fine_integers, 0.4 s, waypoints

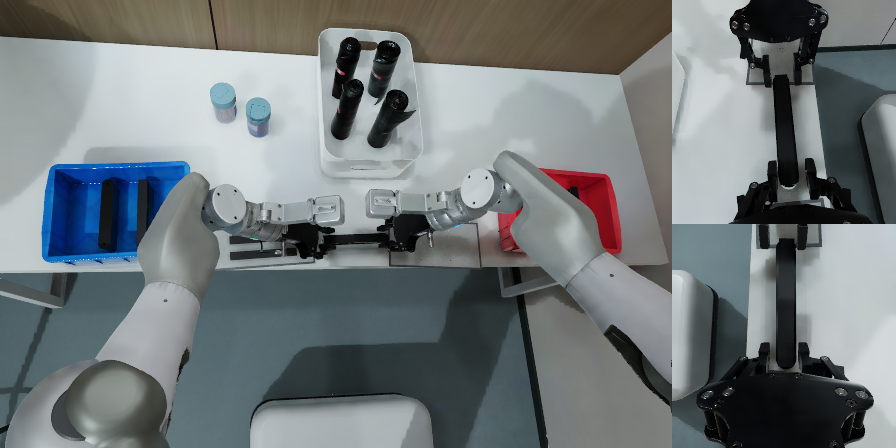R 531 -17 61, -2 42 -91, 100 6 0, 27. L 523 99 60, 3 -75 -66, -100 -5 0, 26. Camera 298 210 875, 29 -15 -94, -2 -99 15
53089,-1695,6057,-19133,-20346,-4275,2682,52323,9949,5960,17610,-16757,7977,2615

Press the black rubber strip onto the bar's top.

53051,1634,6752,-18415,-19514,-5363,0,52068,16107,9531,19812,-15026,8504,2703
